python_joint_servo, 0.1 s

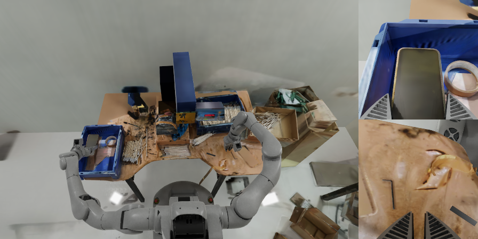R joints 31 -49 -117 -72 -53 73 23, 512 -325 106, -1 1 -100, -22 97 1, 16. L joints 65 63 -16 -70 -27 53 -41, 550 677 119, 64 2 -77, 3 -100 0, 80. Camera -131 34 1445, 56 -1 -83, -2 -100 0
right.servo_j([0.533, -0.858, -2.034, -1.264, -0.918, 1.282, 0.410])
right.gripper.move(0.016)
left.servo_j([1.130, 1.100, -0.276, -1.225, -0.464, 0.922, -0.707])
left.gripper.move(0.080)

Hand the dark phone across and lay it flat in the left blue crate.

right.servo_j([0.477, -0.881, -1.990, -1.271, -1.180, 1.283, 0.205])
right.gripper.move(0.015)
left.servo_j([1.111, 1.050, -0.233, -1.157, -0.441, 0.836, -0.693])
left.gripper.move(0.075)
